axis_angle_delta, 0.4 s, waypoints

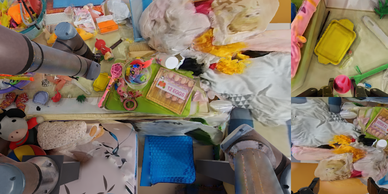R 376 -478 634, 49 -2 -87, -1 100 -2, 87. L 562 296 65, 4 -10 -99, -14 98 -11, 33. Camera 80 4 958, 31 0 -95, 0 -100 0

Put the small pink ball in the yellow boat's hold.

right gripper: 8.8
left position: 19.5 11.2 3.3; rotation: 0.69 -0.31 0.65 8.4; gripper: 0.0
